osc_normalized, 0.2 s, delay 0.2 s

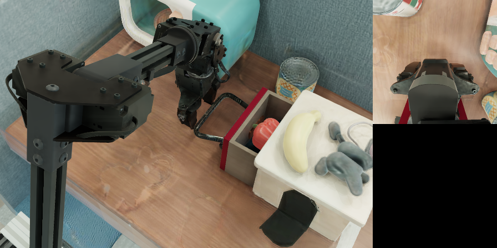R 358 83 34, -3 0 -100, 99 11 -3, 49. Camera 23 -168 597, 44 36 -82, 63 -77 0

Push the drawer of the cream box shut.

[0.014, -0.099, 0.000, -0.002, -0.001, -0.006, -1.00]
